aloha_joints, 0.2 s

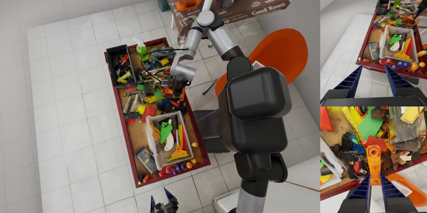R joints -65 -82 64 -133 -84 77 -11, 256 -229 89, 5 2 -100, -18 -98 -3, 29. L joints -15 69 20 -86 107 90 150, 397 354 220, 35 -66 -66, -88 -47 0, 70. Camera 388 120 1060, -1 -25 -97, -100 3 1
[-0.267, 1.209, 0.354, -1.493, 1.872, 1.565, 2.617, 0.68, -1.142, -1.438, 1.110, -2.328, -1.459, 1.336, -0.183, 0.28]

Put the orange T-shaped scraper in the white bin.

[-0.267, 1.209, 0.354, -1.493, 1.872, 1.565, 2.617, 0.69, -1.257, -1.228, 1.098, -2.204, -1.527, 1.449, -0.053, 0.00]
